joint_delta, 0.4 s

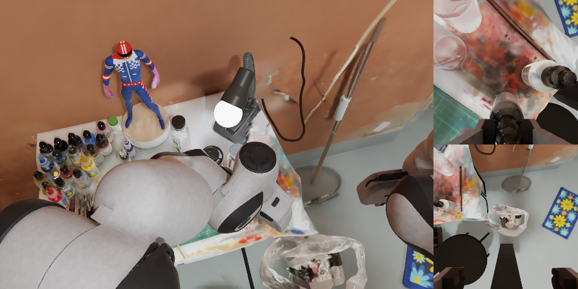R joints -1 -35 1 -162 1 128 44, 332 -310 283, 0 0 -100, 0 -100 0, 75. L joints -23 29 -16 -127 17 154 38, 417 -42 76, 0 -1 -100, -70 -71 1, 19. Camera 104 76 1020, 46 -6 -88, -13 -99 0

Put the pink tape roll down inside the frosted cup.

R500500500500500500500502 L499504501502504505500518
